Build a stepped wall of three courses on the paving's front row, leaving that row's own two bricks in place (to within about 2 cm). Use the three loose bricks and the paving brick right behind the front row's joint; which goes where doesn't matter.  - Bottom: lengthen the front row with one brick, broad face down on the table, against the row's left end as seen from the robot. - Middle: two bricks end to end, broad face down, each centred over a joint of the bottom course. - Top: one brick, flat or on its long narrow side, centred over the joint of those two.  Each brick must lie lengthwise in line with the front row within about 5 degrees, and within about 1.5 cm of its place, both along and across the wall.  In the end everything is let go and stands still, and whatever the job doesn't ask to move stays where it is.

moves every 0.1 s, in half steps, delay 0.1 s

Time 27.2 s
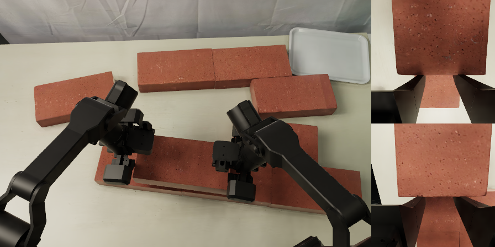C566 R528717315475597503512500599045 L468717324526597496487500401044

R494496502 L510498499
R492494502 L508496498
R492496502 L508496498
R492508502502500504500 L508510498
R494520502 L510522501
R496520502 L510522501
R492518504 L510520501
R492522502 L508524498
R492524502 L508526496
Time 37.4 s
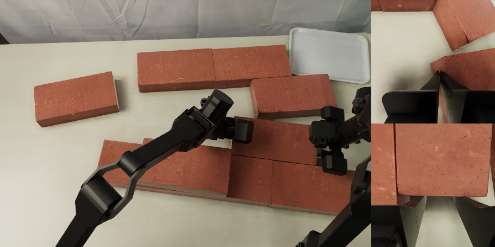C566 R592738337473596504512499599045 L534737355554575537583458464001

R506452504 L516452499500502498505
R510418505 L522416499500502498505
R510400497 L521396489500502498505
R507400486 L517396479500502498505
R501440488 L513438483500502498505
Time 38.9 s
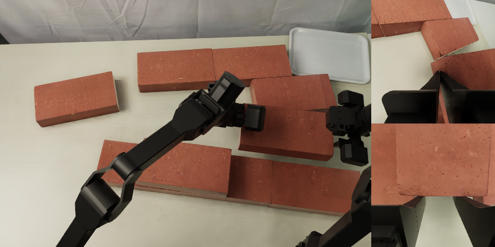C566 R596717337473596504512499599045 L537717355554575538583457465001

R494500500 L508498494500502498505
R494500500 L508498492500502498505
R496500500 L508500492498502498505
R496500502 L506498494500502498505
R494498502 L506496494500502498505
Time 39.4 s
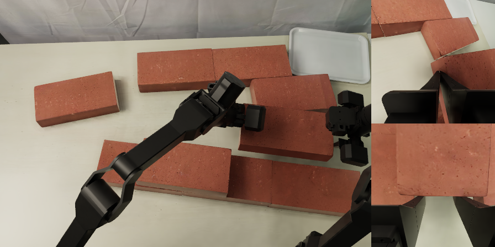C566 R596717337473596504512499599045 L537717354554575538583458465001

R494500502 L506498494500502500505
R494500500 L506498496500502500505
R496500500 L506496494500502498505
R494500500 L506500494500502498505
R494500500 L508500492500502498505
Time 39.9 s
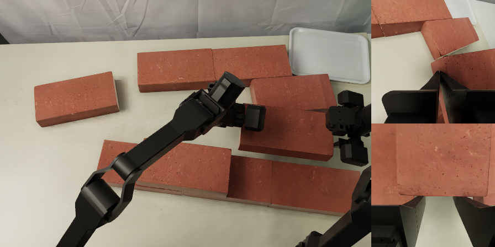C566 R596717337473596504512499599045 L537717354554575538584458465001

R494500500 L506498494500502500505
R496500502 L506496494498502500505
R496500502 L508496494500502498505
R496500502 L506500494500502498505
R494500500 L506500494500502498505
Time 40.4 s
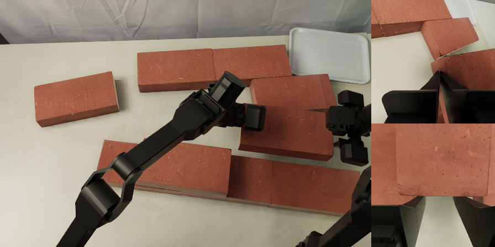C566 R596717337473596504512499599045 L537717354554575538584458465001

R494500500 L506496494500502498505
R494500500 L506498494500502500505
R499484476 L510482470500502500505
R503466452 L515464447498502498505
R503470454 L515466447498502498505
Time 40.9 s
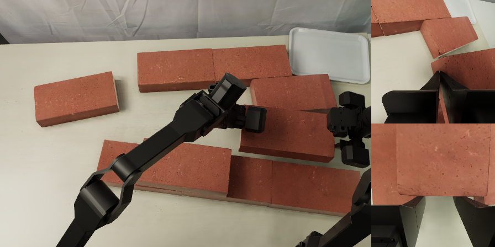C566 R596715334473596505512499599045 L538715352554576538584458465001

R500482468 L512478463500502498505
R497490476 L510488469500502498505
R499492476 L512490469500502498505
R499496474 L510492467504508504505
R500500472 L510496467509516511505
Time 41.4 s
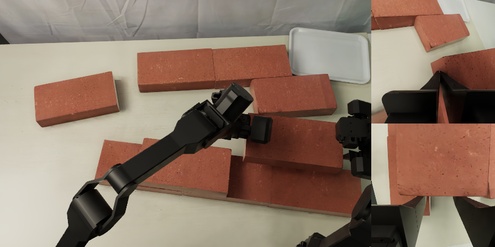C566 R597710327473596505512498599045 L539711344554575538584458465001

R500502472498500500500 L510500467515522517505
R499504474 L510500469517526519505
R499506474 L510504467517528519505
R499508474 L510506467517528519505
R499508476 L510510467517528519505
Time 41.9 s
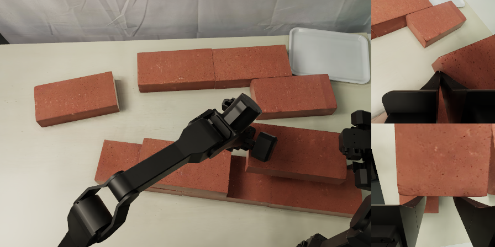C566 R599711319474597504512499599045 L540711337549579537580476444001

R499510476 L510510469515528519505
R499506486 L509506476507520512505
R497506488 L509504478507518510505
R497506486 L509506478509520513505
R497508484 L511508477509520513505
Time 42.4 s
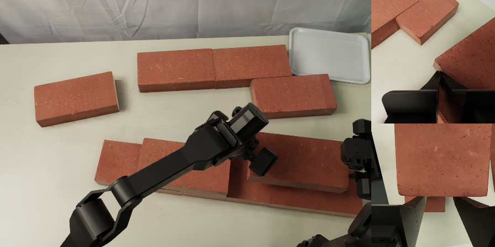C566 R600713315474597504512499599045 L540712333545581537570493429001

R499506488 L511506479507518510505
R497506488 L511504477508518508505
R497506488 L509506478507518510505
R497504490 L509504478506516508505
R494504492 L511502481506514506505
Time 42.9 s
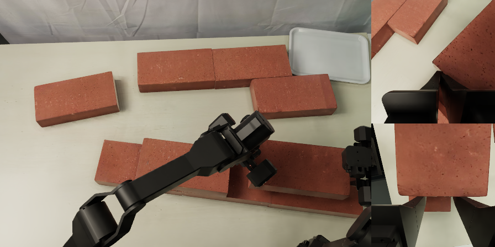C566 R600714311474597504512499599045 L541714329542583536559505420001

R494504492 L511506481504514506505
R496506492 L511504483504514506505
R496504492 L509506482504512506505
R496504492 L511504483504512504505
R494504496 L509504484504512504505
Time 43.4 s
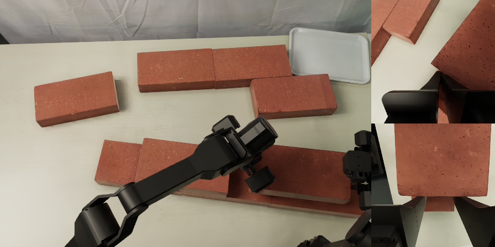C566 R601715309474597504511499599045 L541715327540585536551512415001

R494504494 L509502484504512504505
R494504494 L511504483504512506505
R496502494 L511504483504512504505
R496504492 L511504483502512504505
R494504492 L511504483502512504505
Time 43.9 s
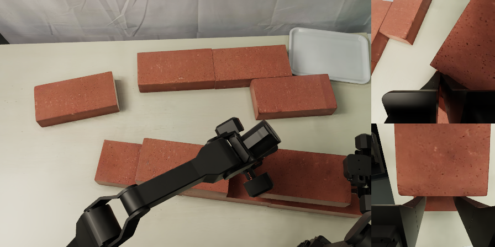C566 R601716307475597504511499599045 L541716325538585536544517412001

R494504494 L511500483504514504505
R496502498 L511502485502510504505
R494500498 L509500486500506500505
R492500500 L509498490500504498505
R492500502 L509500490500504498505
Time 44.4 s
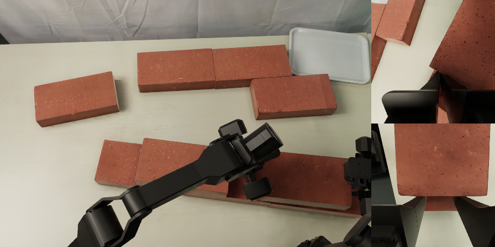C566 R601717306475597504511499599045 L541717324537586535537521410001

R494502502 L509496490498502498505
R494500500 L509498490498502498505
R494500500 L511498491500502498505
R494500502 L511500489500504498505
R494500502 L508498492498504498505
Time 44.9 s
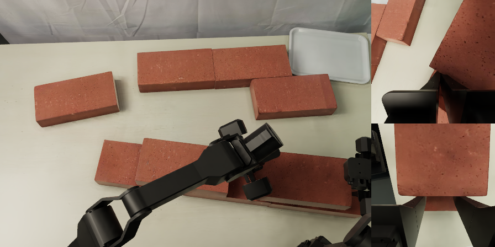C566 R601717305475597504511499599045 L542717324536586535537521410001

R494500502 L509498490498504498505
R494500502 L509498490498502498505
R494500502 L509500490500502498505
R494500502 L508500492500502498505
R494500502 L509498490498504498505
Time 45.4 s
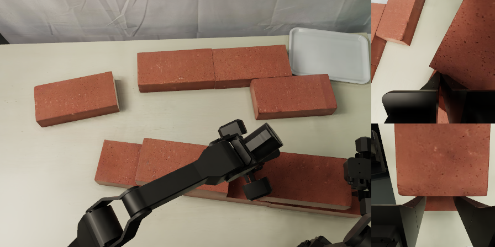C566 R601717306475597504511499599045 L541717324536586535537521410001

R494500502 L511498491498504498505
R494500502 L509498490500502498505
R494500502 L509498490500502498505
R494500502 L509498490498502498505
R494500502 L510498493498504498505
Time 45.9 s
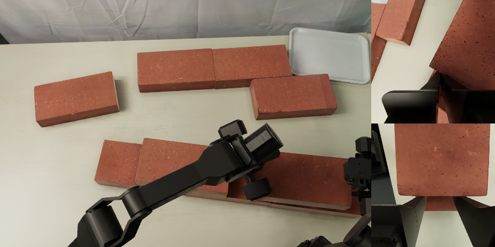C566 R601717306475597504511499599045 L541717324536586535537521410001

R494500502 L511498491498504498505
R494500502 L509498490500502498505
R494500502 L509498490500502498505
R492500502 L509498490498504498505
R494500502 L509498490498504498505
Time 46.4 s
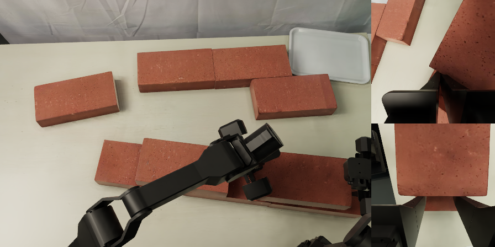C566 R601717306475597504511499599045 L541717324536586535537521410001

R494500502 L509498490500502498505
R494500500 L511500491500502498505
R494500502 L509500490498502498505
R494500502 L509496490498504496505
R494500502 L509496490498504496505
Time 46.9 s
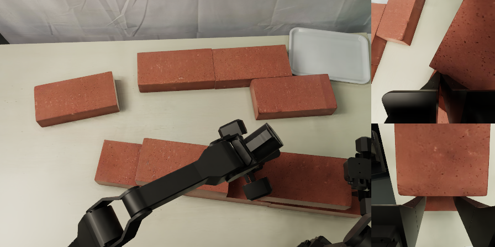C566 R601717306475597504511499599045 L541717324536586535537521410001

R494500502 L508500492500502498505
R494500502 L511498491500502498505
R494500502 L511498491498504498505
R494500502 L508498492498502498505
R494500502 L509500490500502498505
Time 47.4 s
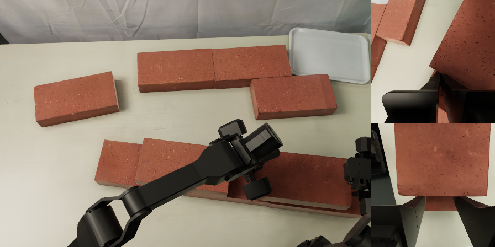C566 R601717306475597504511499599045 L542717324537586535537521410001

R494500502 L509500490500502498505
R494500502 L509498490498504498505
R494500502 L509498490498504498505
R494500502 L509496490500502498505
R494500502 L511500491500502498505
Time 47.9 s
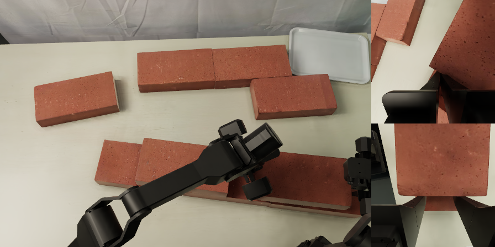C566 R601717306475597504511499599045 L541717324537586535537521410001

R494500502 L511498491498504498505
R494500502 L509498490498504498505
R494500502 L509498490500502498505
R494500502 L509498490500502498505
R494500502 L509498490498504498505
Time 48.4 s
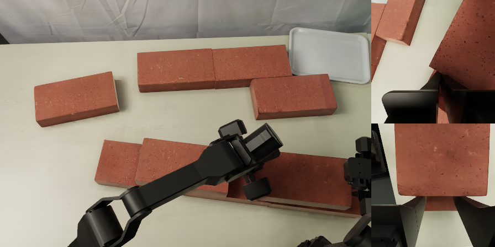C566 R601717306475597504511499599045 L542717324536586535537521410001

R494500502 L509498490498504498505
R494500502 L509496490500502498505
R494500502 L511498491500502498505
R494500502 L511498491498504498505
R494500502 L509496490498504498505
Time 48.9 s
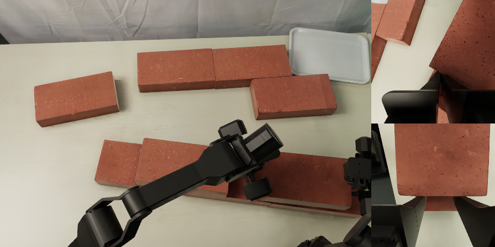C566 R601717306475597504511499599045 L541717324536586535537521410001

R494500502 L509498490498502498505
R494500502 L511498491500502498505
R494500502 L508498492500502498505
R494500502 L509498490500504498505
R494500502 L509498490498504496505
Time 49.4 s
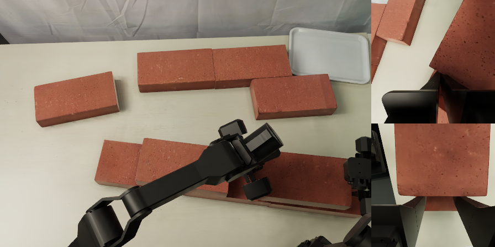C566 R601717306475597504511499599045 L542717324536586535537521410001

R494500502 L508498492498502498505
R494500502 L511498491498502498505
R494500502 L511498491500502498505
R494500502 L509500490500504498505
R494500502 L509498490498504498505
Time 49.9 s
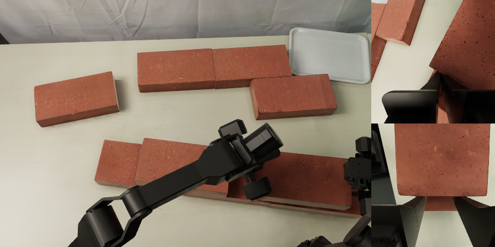C566 R601717306475597504511499599045 L542717324536586535537521410001

R494500502 L508496492498502498505
R494500502 L511496491500502498505
R494500502 L509498490500502498505
R494500502 L509500490500504498505
R494500502 L509498490498504498505
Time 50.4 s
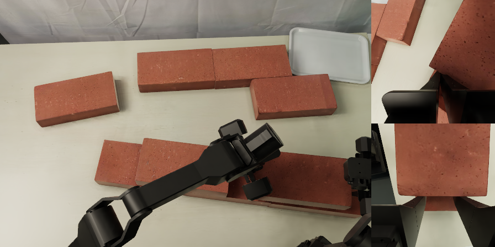C566 R601717306475597504511499599045 L542717324536586535537521410001

R494500502 L508496492498502498505
R494500502 L511498491498502498505
R494500502 L509500490500502498505
R494500502 L509500490500504498505
R494500502 L509500490498504498505
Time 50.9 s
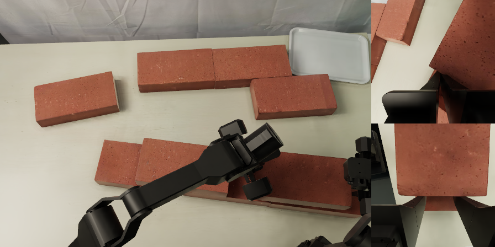C566 R601717306475597504511499599045 L541717324536586535537521410001

R494500502 L508496492498502496505
R494500502 L509496490500502496505
R494500502 L509498490500502498505
R494500502 L511498491500504498505
R492512502 L510506497498504498505
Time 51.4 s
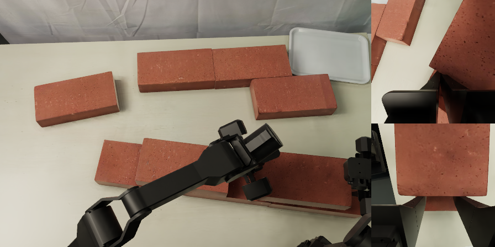C566 R601717306475597504511499599045 L542717324537586535537521410001

R492524504500502502500 L508520500498506498505
R492526504 L508522500500506498505
R492526502 L510526497500506498505
R494528502 L511528491498504498505
R494528502 L508526492498502498505
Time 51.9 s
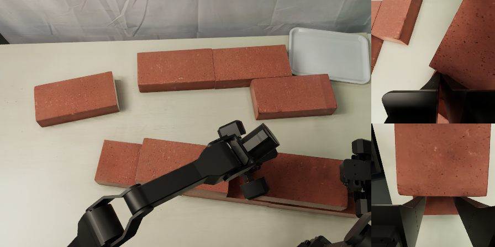C566 R601722306475597504512499599045 L541722325537586534536521409001

R494520500 L511518491498502498505
R492514500 L510512493500504498505
R494508500 L509508490500504498505
R494504502 L509504490500502498505
R502500500 L498500492498502500505
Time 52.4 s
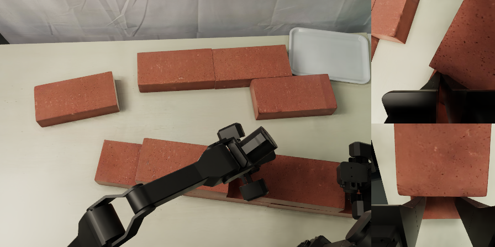C566 R601726306475597504513499599045 L542725325538586535536521409001

R512498499 L488498493498502500505
R510498499 L486496493498504500505
R506498500 L490492497500502500505
R500500500 L494482500500500500505
L496474500500500500505
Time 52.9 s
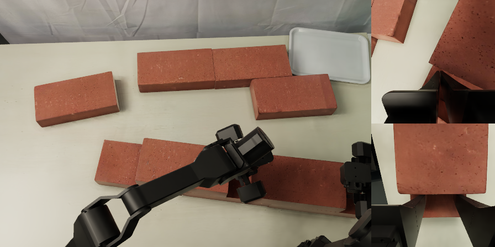C566 R602725306473596505512499599045 L540724324539586532534519408001

R496500500 L496470500500500500505
L496468500500500498505
L498480500500500500505
R486502501 L496490500500500500505
R476500503 L490488501500500500505
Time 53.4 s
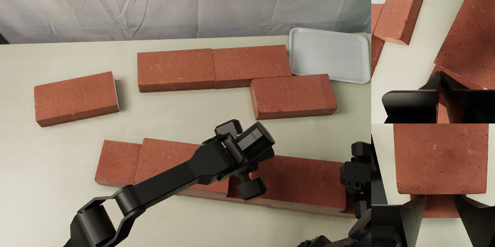C566 R602725306473596505512499599045 L539717324540586533534519408001

R468502504 L486488501500500500505
R470502504 L486484503500500500505
R470502504 L488486501500500500505
R470500504 L488486501500500500505
R470500504 L488486501500500500505
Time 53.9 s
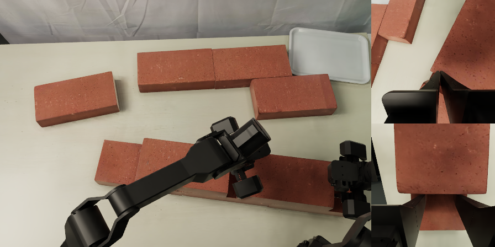C566 R594725307473596504512499599045 L537714324540586533534519408001

R470502502 L488484501500500500505
R482502501 L492492500500500500505
R486500501500502502500 L490492501500500500505
R486500503 L486490501500500500505
R496498502 L484486503500500500505
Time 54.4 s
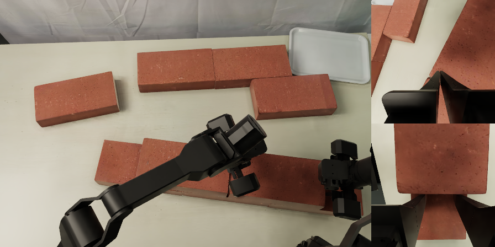C566 R589725307472596504513500599045 L534711325540586533535519408001

R512496497 L482486503500500500505
R518462495 L464470504500500502505
R516430495 L448448505500502500505
R477424515506486494461 L429436518504504506505
R440434533513474491461 L420438528505506510505
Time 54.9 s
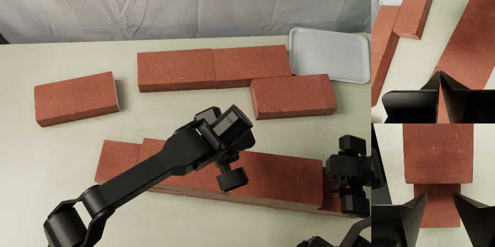C566 R591716308472596504512499599037 L525703326539586533534520408001

R452464525510480493477 L449466519504504508505
R486486507504494498500 L484490505502502502505
R500500498498500500506 L502502496500500500505
L500500500500500500505
L500500502500500500505
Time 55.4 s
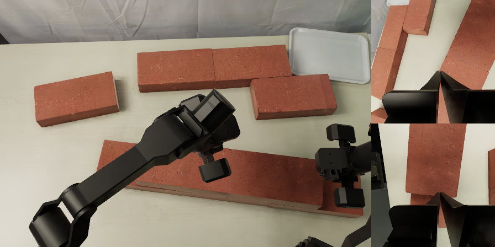C566 R584710311475597506501494600002 L517696329537587534530523408001

L500500500500500500505
L500500500500500500505
L500500500500500500505
L496502508500500502505
L478508527502500504505
L453518555504498508505
L425526582507498514505
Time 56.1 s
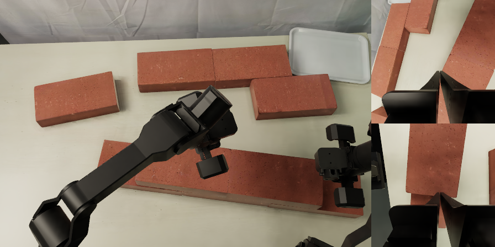C566 R584710311476597506501494600002 L514697333535587535530524408001

L400532599507500518505
L376540609505500522505
L351544612505500522505
L334546607503500524505
L316548598501502526505
